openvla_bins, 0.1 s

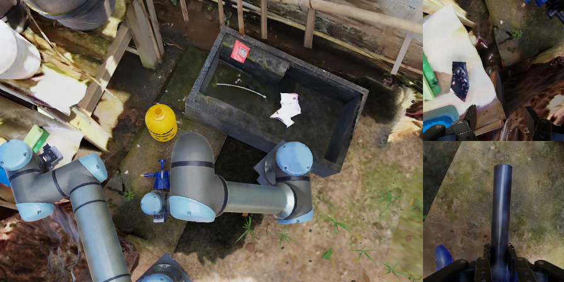R -209 237 1620, -1 6 100, -100 6 -1, 24. L -523 130 1191, -16 32 94, 68 72 -13, 64. Camera 1727, 0 -23 -97

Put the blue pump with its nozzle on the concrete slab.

127 130 137 128 128 128 1 128 128 128 128 128 128 186
